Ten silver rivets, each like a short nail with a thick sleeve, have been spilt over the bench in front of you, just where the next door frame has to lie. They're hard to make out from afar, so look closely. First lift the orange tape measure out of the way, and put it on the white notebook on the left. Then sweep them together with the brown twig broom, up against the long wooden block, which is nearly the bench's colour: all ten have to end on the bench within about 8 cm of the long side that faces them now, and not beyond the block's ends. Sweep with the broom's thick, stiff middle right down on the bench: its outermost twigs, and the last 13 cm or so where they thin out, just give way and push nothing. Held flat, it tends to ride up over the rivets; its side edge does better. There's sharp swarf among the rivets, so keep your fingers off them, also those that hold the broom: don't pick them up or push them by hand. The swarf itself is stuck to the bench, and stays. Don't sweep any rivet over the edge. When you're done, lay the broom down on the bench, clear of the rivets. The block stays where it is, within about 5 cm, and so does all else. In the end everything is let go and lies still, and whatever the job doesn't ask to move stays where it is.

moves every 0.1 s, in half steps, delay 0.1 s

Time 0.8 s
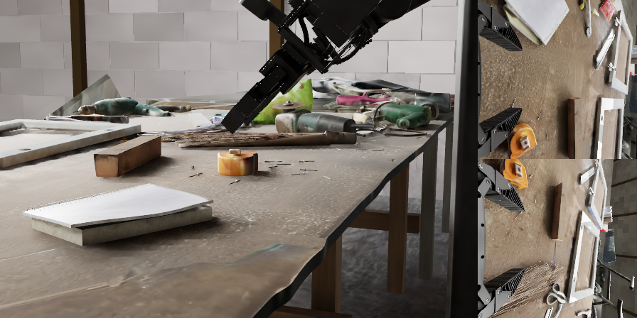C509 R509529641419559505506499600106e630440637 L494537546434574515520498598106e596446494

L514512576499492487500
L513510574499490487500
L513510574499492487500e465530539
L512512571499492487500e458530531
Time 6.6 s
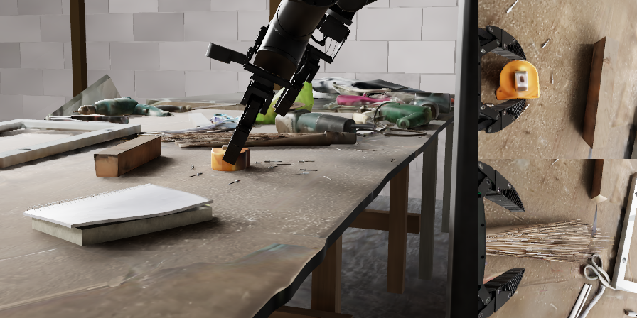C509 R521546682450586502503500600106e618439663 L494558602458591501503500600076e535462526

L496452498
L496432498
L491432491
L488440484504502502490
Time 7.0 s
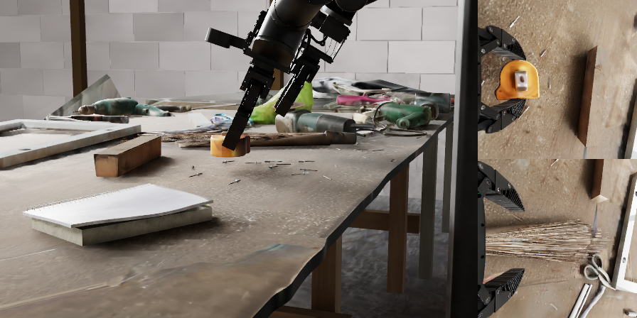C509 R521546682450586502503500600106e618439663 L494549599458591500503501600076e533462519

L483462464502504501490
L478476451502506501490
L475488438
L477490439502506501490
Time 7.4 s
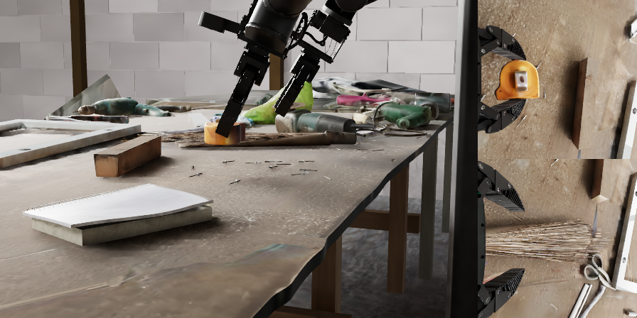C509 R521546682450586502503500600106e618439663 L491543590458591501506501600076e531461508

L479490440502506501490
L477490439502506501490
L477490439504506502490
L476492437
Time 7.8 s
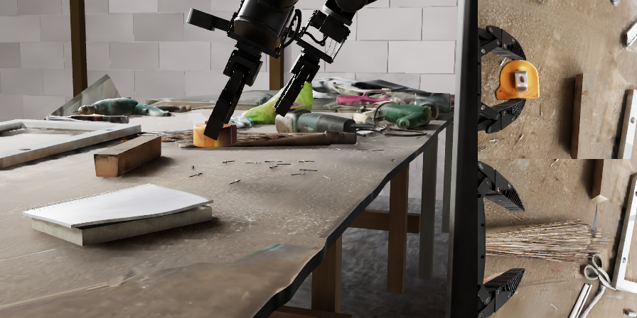C509 R521546682450586502503500600106e618439663 L486543576458591503510501600076e528457495

L476492437502504501490
L478492437500506500490
L478492437500506500490e505474445
L475490438502506501490e508474447
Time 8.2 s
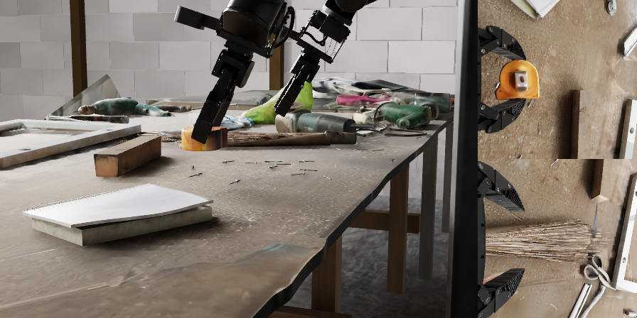C509 R521546682450586502503500600106e618439663 L482542562459591505513501599076e527452482

L476492437502506501490
L477492435
L478492437502504501490
L478492437502506501490
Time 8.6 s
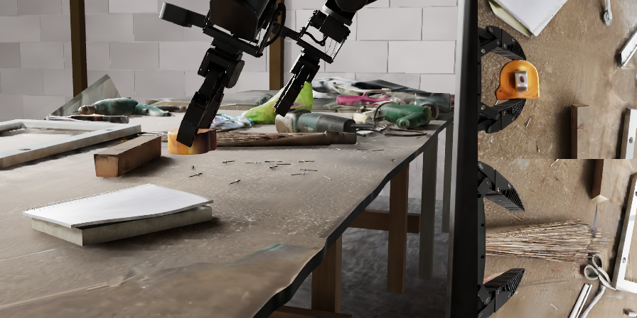C509 R521546682450586502503500600106e618439663 L478542548459591507517500599076e528445472

L477492435502506501490
L477492435502506501490
L477494435499506502490
L478494436
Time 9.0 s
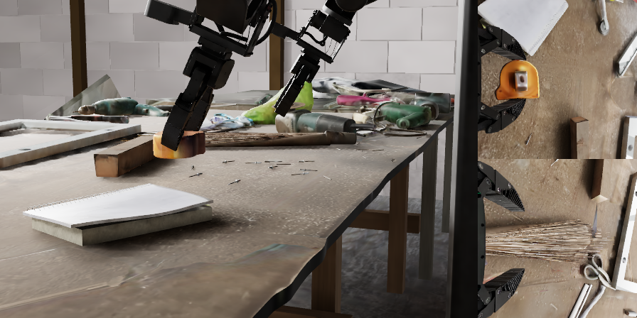C509 R521546682450586502503500600106e618439663 L474541534459591509521500598076e527437463

L477494435500506500490
L476494432500506500490
L472494431499504502490e509466471
L473492433501504503490e511468476
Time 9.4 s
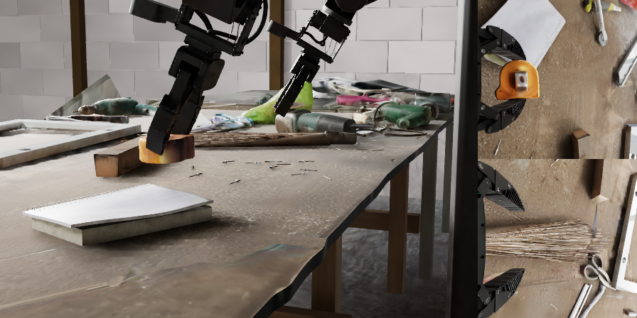C509 R521546682450586502503500600106e618439663 L470541521460591510525500597076e527429457

L476496432500504500490
L476500430499504502490
L474504431
L477508435499502502490
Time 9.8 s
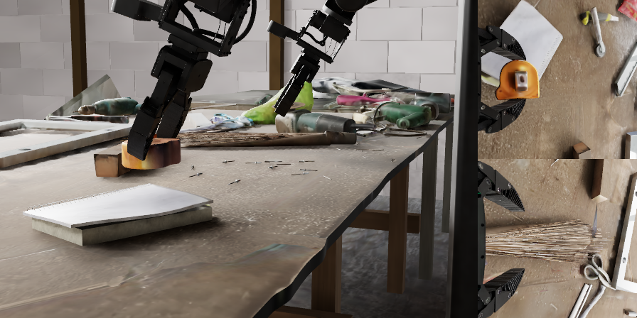C509 R521546682450586502503500600106e618439663 L465541507460591512528500596076e529423452

L484506458
L485506469
L485506474
L484506467
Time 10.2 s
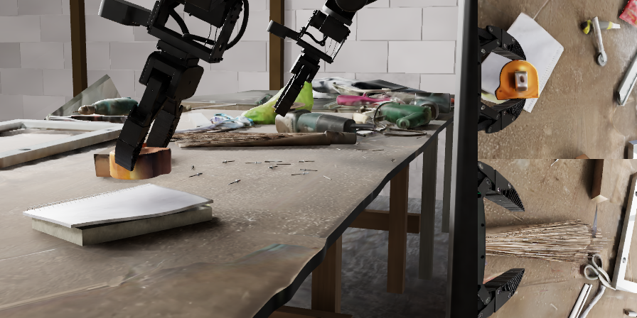C509 R521546682450586502503500600106e618439663 L463543499460591512529500596076e529421451

L485506474
L489504484
L491502490
L492500492
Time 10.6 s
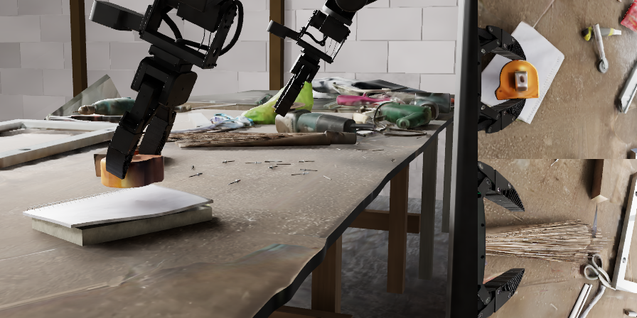C509 R521546682450586502503500600106e618439663 L461544493460591512529500596076e529421451

L491502490
L491502490
L491500490
L492500492
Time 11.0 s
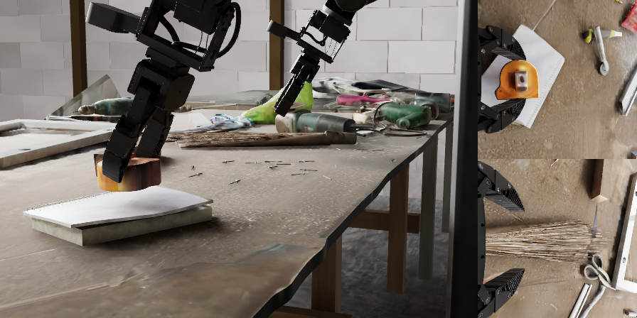C509 R521546682450586502503500600106e618439663 L461545491460591512529500596076e529421451

L492500494
L495498498
L495498502
L497498503
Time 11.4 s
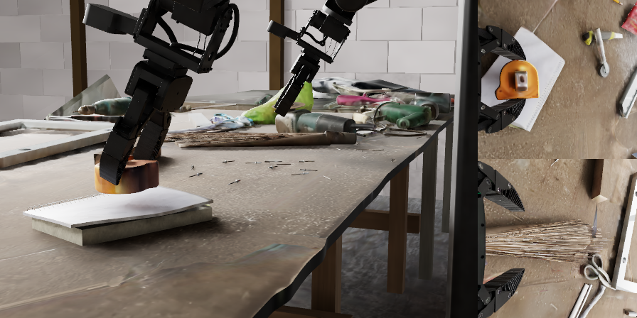C509 R521546682450586502503500600106e618439663 L460545490460591512529500596076e529421451

L497498503
L496498505
L498498504
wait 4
L500502500
L498506499
L500512500
L500514500
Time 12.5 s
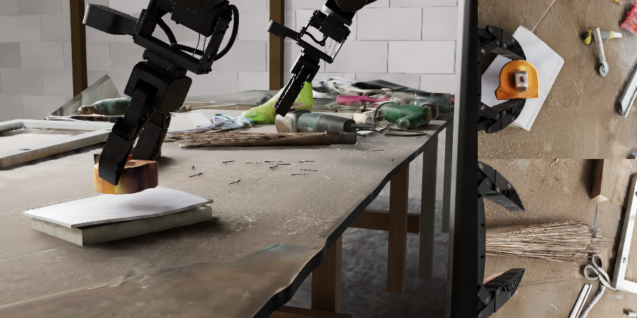C509 R521546682450586502503500600106e618439663 L460546490459591512529500596076e529421451

L501516498
L501514498
L501512498
L500512500
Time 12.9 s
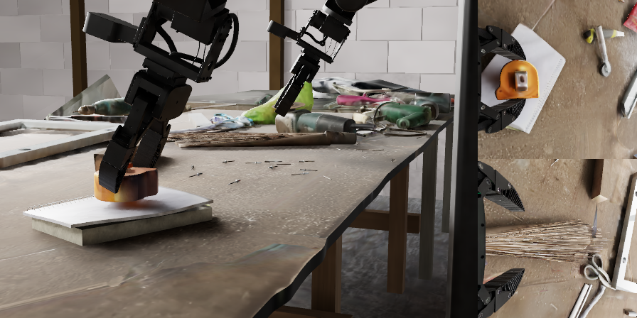C509 R521546682450586502503500600106e618439663 L460548490459591512529500596076e529423452

L500510500
L500506500500500500531
L500502500500500500531
L501502498501500498528
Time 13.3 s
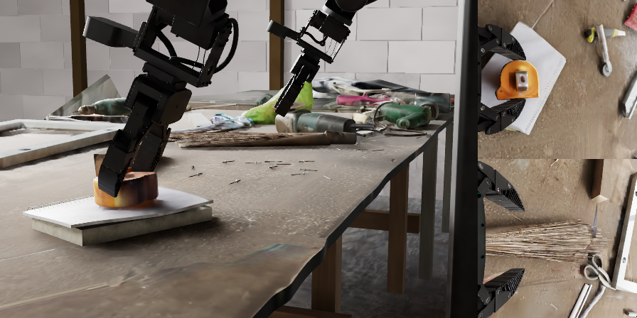C509 R521546682450586502503500600106e618439663 L459549490459590512529500596085e529424453

L503504499501500498514
L503504497
L504502500
L504502500
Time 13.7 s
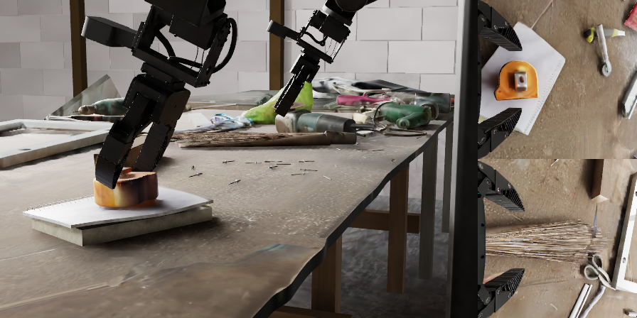C509 R521546682450586502503500600106e618439663 L459550490459590513529500596106e529424453

L504502500
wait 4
R498508499 L503492499
R496514500 L505484498
R489530500498498499500 L513466495
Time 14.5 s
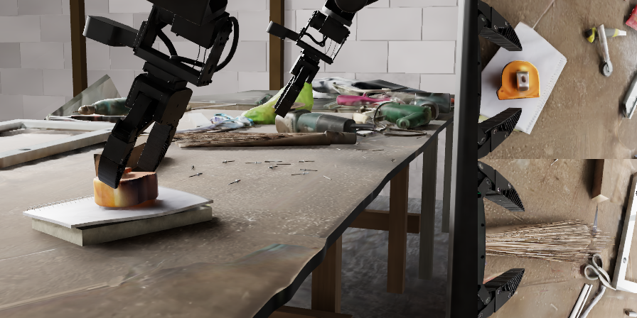C509 R521547682450586502503500600106e618439663 L460549490460591513529500596106e529423452

R486538498 L517458497
R488528497 L512468497
R489524495 L511474505
R490524498 L509474509
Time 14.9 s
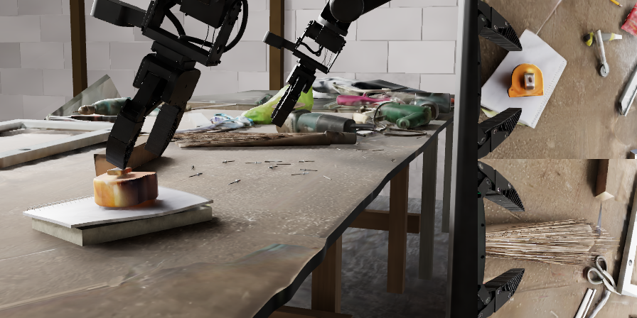C509 R519552682450587501502500600106e614442663 L463543489460591512529500596106e530417449

R490524498500498500500 L509476510
R492520499 L508480508
R494514499 L505486504
R495512498 L502490505
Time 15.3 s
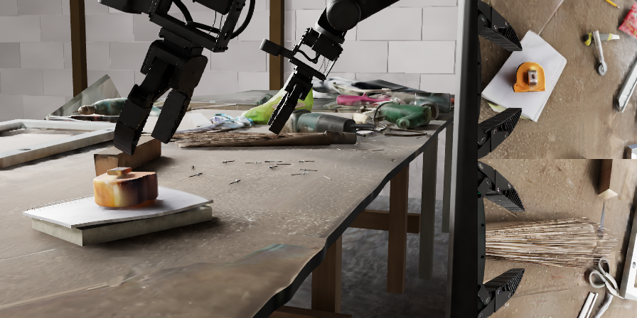C509 R517557682450587500501500600106e610445663 L465538490460591513529500596106e530413447

R495512498 L502490510
R495512496 L504490511
R497512497 L502490510
R495510498 L502490510
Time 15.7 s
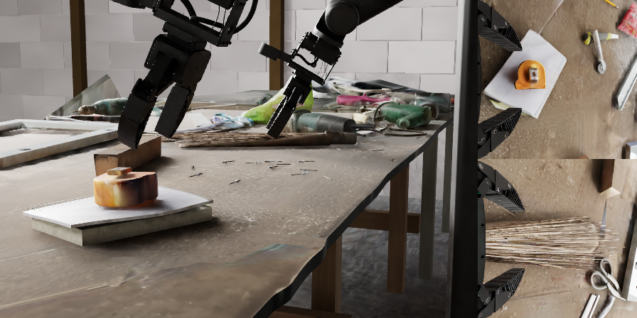C509 R516559682450587501501500600106e609446662 L466537491460591513529500596106e530412447

R496506498500500500460 L499492506
R498502499500500500460 L498496504
R499502497500500500460
R499502497500500500460
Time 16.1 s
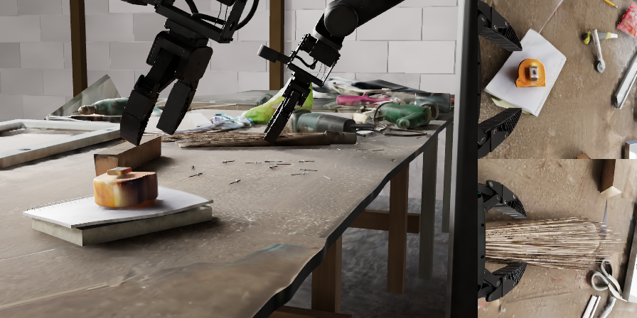C509 R516560682450587500501500600080e608447662 L467536492460591513529500596106e530412447

R500500500500500500473
R500500500500500500473
R500500500500500500473
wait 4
R502490496 L504496511500504500460
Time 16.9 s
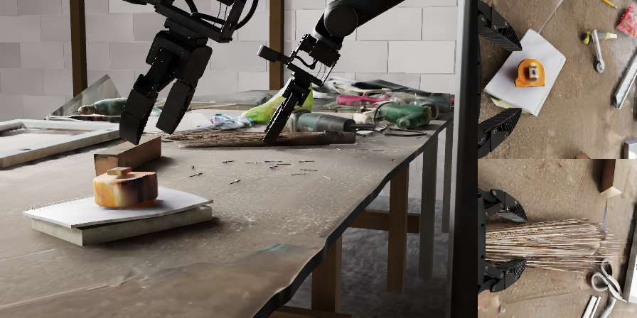C509 R516560681450587500501500600073e608446662 L467536492460591513529500596106e530411447

R502478495 L508490521501508498460
R500452489 L514482541502516495464
R498434490501498503490 L517474556504522495477
R497440483506492507490 L517468565506526496493
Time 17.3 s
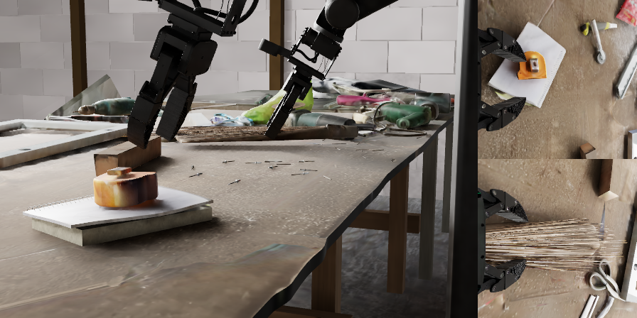C509 R517554680451587500501500600073e611444662 L469534498463591517536498593070e530411447

R499456478511488509490 L520470564507526494500
R501476468514484513490 L517470565506526496500
R498486464517480516490 L517470565506526496500
R503492460516478514490 L519470565507524494500
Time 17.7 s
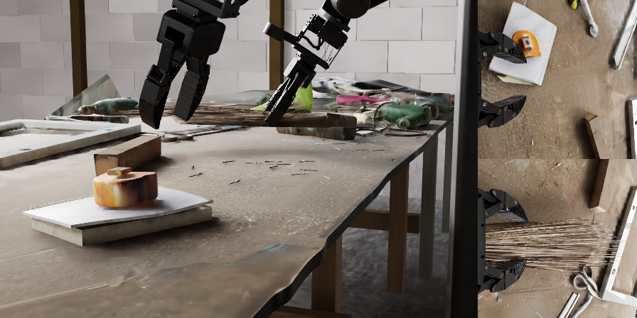C509 R516547676444583503492491599073e617440663 L474528511471592527553492585066e529410447

R501492459516478514490 L517468565506524496500
R497490462518476514490 L516468566506526496500
R500494461518478514490 L518470567507526494500
R504496462518478514490 L516468566506524496500
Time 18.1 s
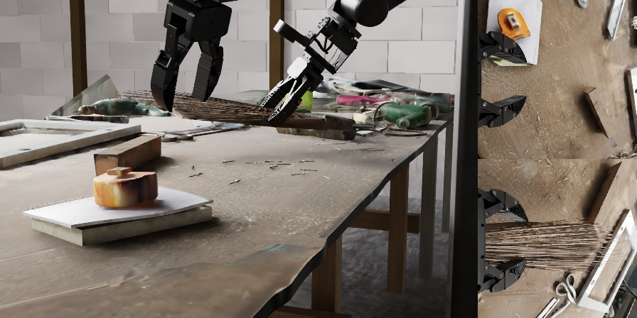C509 R515545668435576504478476595073e620438662 L479522524481592535566486573066e526411448

R502496461516478514490 L519468565506524496500
R503494464516478514490 L519468565506526496500
R501492463518478514490 L517470565506526496500
R501494463518478514490 L516470566506526496500e482536525
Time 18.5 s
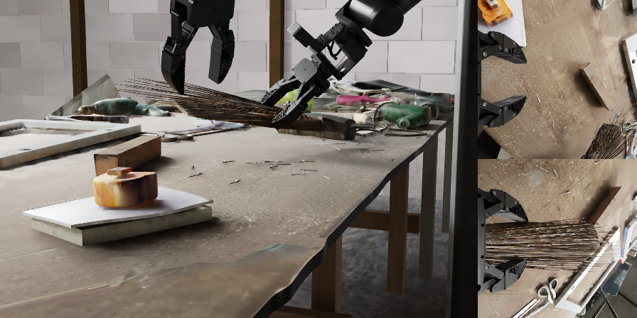C509 R515543661427568503467461586073e621437662 L484516537491591541578480560066e523416451

R501494463518478514490 L517470565506526496500e479538528
R498494464518480514490 L518472567507524494500
R498492464518480514490 L517474565507524494500
R497492463517478516490 L515480566506526496500
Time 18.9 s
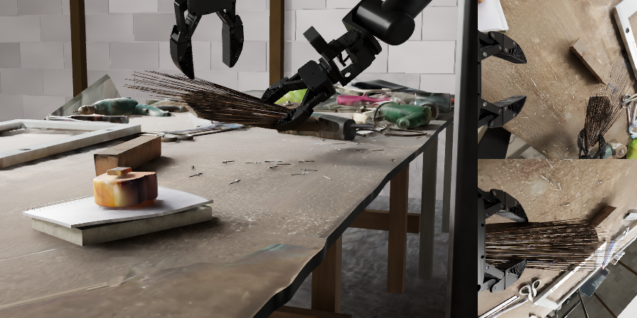C509 R515542654420560500460446574073e621437662 L488511550503589546586475544066e518422457

R497492463517478516490 L515486564504526495500
R498494466518478514490 L515490566505526494500
R498492464516478514490 L512494567504526495500
R498492466518478514490 L510498566504526495500
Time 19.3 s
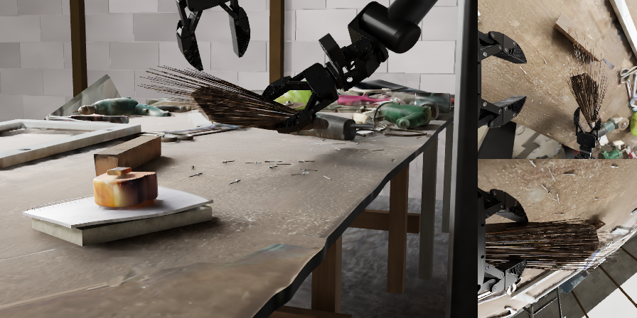C509 R515541647414551493456433559073e619439662 L492508564515586548592469525066e511428466

R496490465517478516490 L512502567505526494500
R496490465517480516490 L508508565505526494500
R496492465518480514490 L510512566505526494500
R496492465518478514490 L507514567504526495500
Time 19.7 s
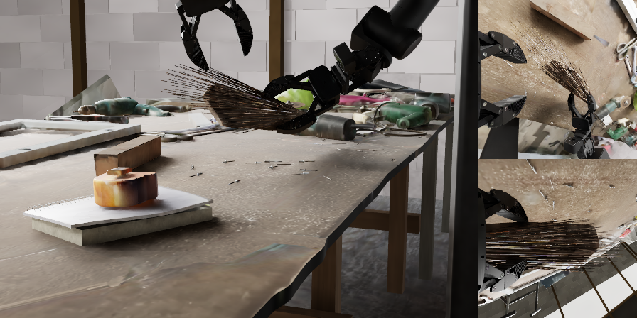C509 R515539640411543486456421543073e617440663 L495508578529583548593464506066e502431478

R497492468516480514490 L505514562504524495500
R497494481509488509490 L503510538502516496500
R498494484508490508490 L500512529501512498500
R497494483509490509490 L501510531503512499500
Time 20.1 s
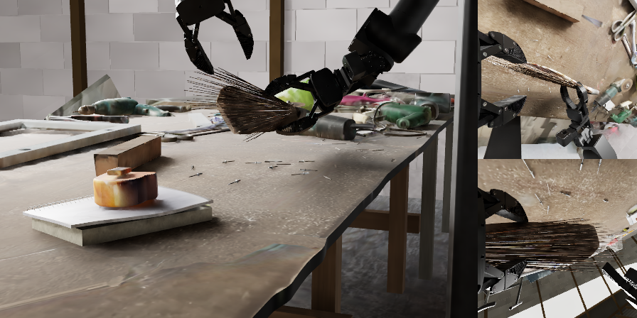C509 R515538634410537479458414529073e615441663 L496510589538580546592461491066e496432490

R496496485509490509490 L504508530501514498500
R497494488506492507490 L503508523501512498500
R497496492505494504490 L499506517501506498500e497506521
R499496493503496503490 L500508511501504498500
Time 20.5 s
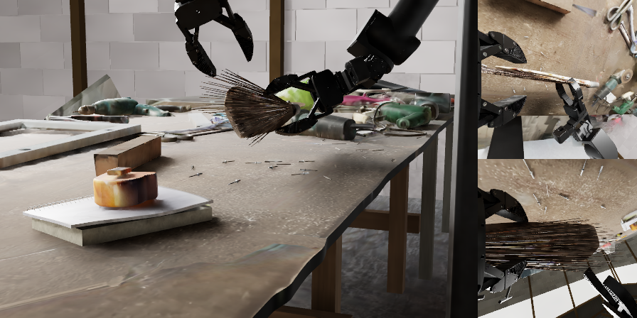C509 R515538631409535475460411522073e614442663 L497511595543579544590461483066e494432496

R498496495503496503490 L501506512501504498500
R498496495503496503490 L501506512500506500500
R498494495505496504490 L500504511
R498496495505496504490 L500504511500504500500
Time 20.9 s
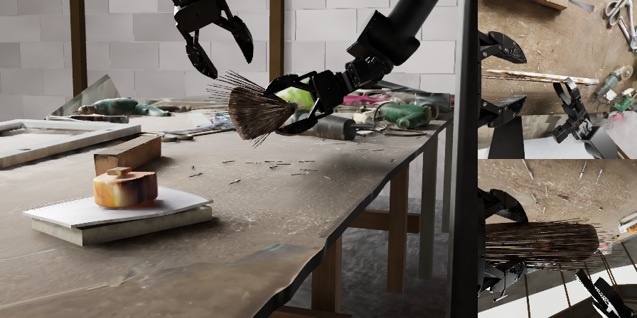C509 R515538630410534473461410518073e614443663 L497512598545578543589460479066e493433499

R497494492502496505490 L500504509501506498500
R497496497 L499504506
R498496499 L497504501
R498496499 L496502498
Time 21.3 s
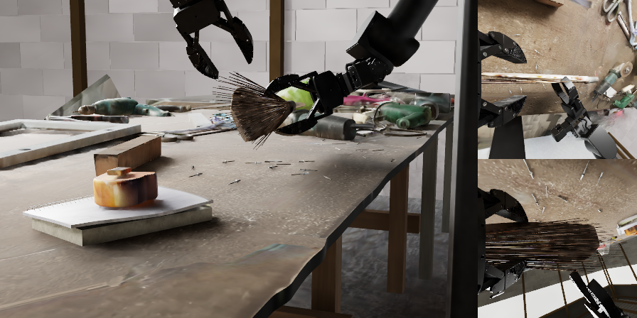C509 R514537629409532472463409516073e613443663 L498512600547578542588459477066e493433502

R497496497 L496502498
R497496497
R498496499
hold
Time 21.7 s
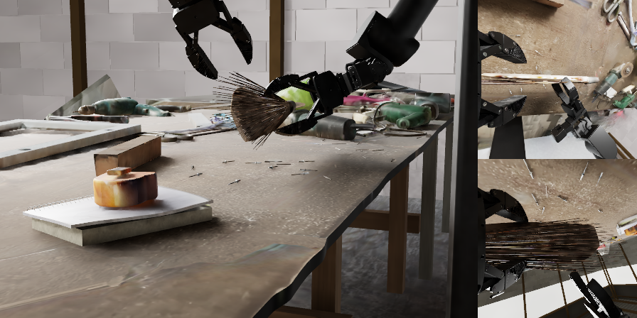C509 R514537629409532472463409516073e613443663 L497512600547578542588459477066e493433502

hold
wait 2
L505508504
L509516509
L519534517
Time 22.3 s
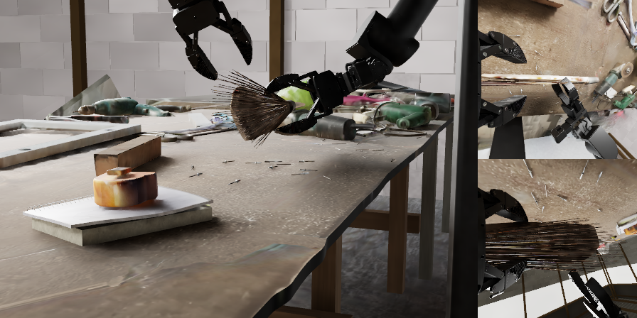C509 R514537629409532472463408516073e613443663 L498513600547578542588460477066e493434503

L523546523
L527552527
L527554527
L528552526498500499485
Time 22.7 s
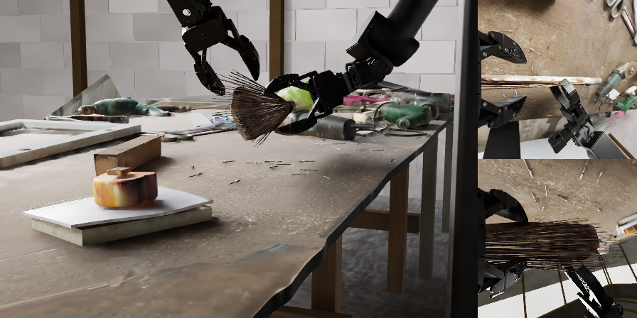C509 R514537629409532472463408516073e613443663 L501522605547578542589460476066e495438508

L526544520498500499485
L518530514500500500488
L515524511500500500495
L514524508
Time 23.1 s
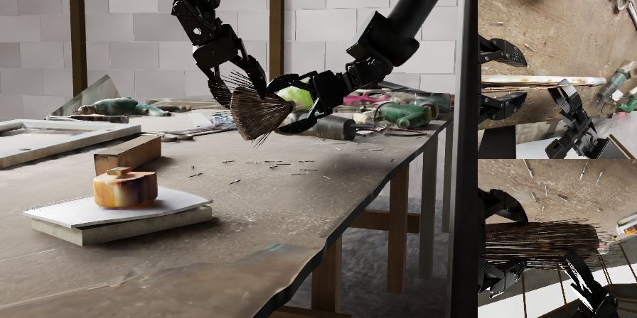C509 R514537629409532472463408516073e613443663 L506529609547578542588460476052e498441513

L516522509
L510518507
L508512506
L506512505
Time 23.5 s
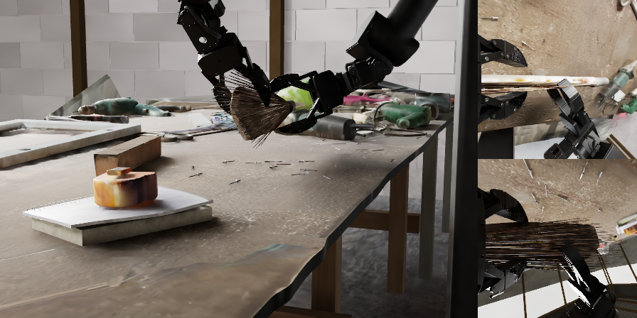C509 R514537629409532472463408516073e613443663 L508533611547578542588460476051e500443516

L507512503
L507512503
L506512505
L506510505
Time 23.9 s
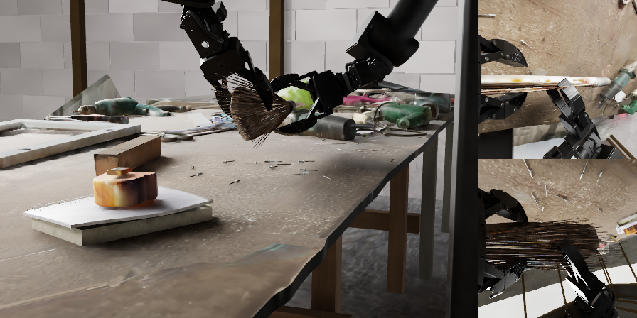C509 R514537629409532472463408516073e613443663 L509535612547578542588460476051e501444517

L504506502500500500460
L503502499500500500460
L501502498500500500460
L501500498500500500477
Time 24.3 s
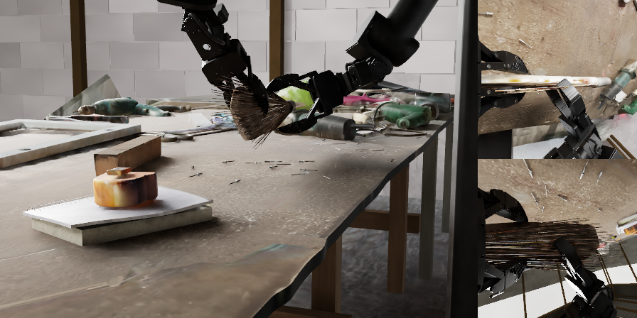C509 R514537629409532472463408516073e613443663 L509535613547578542588460476022e501444518

L501502498500500500482
L501502498500500500482
L501502498500500500482
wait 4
R499500497500500500528
R499500497500500500528
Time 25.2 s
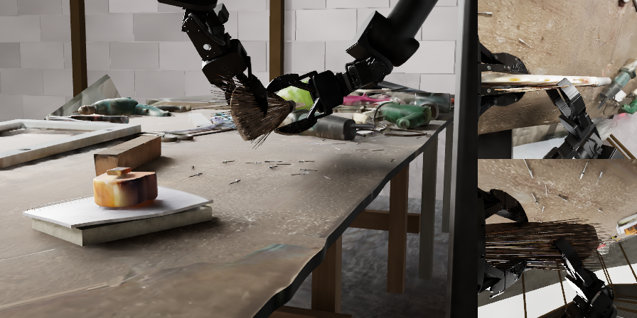C509 R514537629409532472463408516074e613443663 L510536613547578542588460476019e501444518

R500500500500500500525
R502502501501500498512 L499494506
L499494506
L498494505
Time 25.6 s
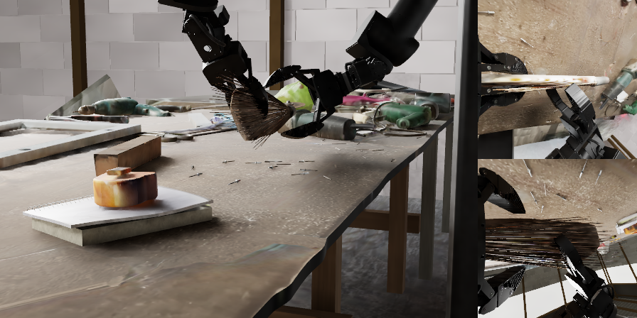C509 R514537628409531472463408516101e613443663 L510536612547578541588460476019e501444517

R501502503 L498496504
hold
R510500507499500497500
R517496510497500497500
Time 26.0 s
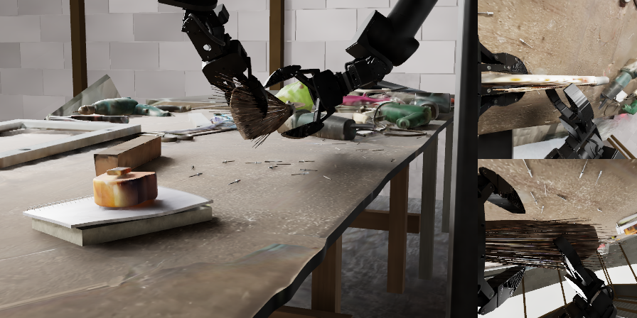C509 R514537629409532472463409516101e613442664 L510536612547578541588460476019e501444518

R536488518492502494500
R548482526487504490500
R552482532486502487500
R546482534484502486500
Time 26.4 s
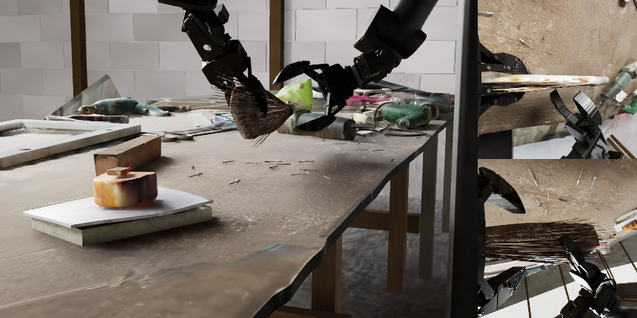C509 R522534633411535472458412523101e616437668 L510536612547578541588460476019e501444517

R534482541481504483500 L504504495502500505490
R524482544479504479500 L509508489503500512490
R508478550477506479500 L524518476505502522490
R502478554475506478500 L534524467508504530490
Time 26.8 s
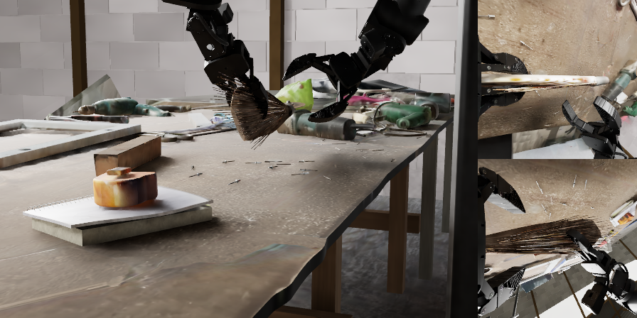C509 R528531642415542469448423537101e616428676 L509537611541580544591467476019e502445514

R499478552475504478500 L546524461510508531490
R499482556475504478500 L549522463513510530490
R501482557475506478500 L552518462513516525490
R503482558476506476500 L554516456513520521490
